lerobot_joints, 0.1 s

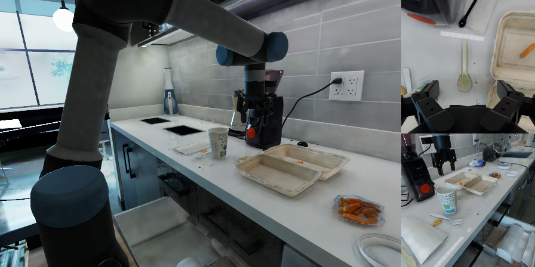R joints -182 -70 85 -105 -90 -7, 626 111 144, 0 1 -100, 9 -100 -1, 85. Camera -17 -426 316, 57 79 -24, 80 -60 -5
{"j1.pos": -182.2, "j2.pos": -70.4, "j3.pos": 85.3, "j4.pos": -105.0, "j5.pos": -89.8, "j6.pos": -7.3, "grip.pos": 100}

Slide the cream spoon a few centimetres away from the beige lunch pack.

{"done": true}
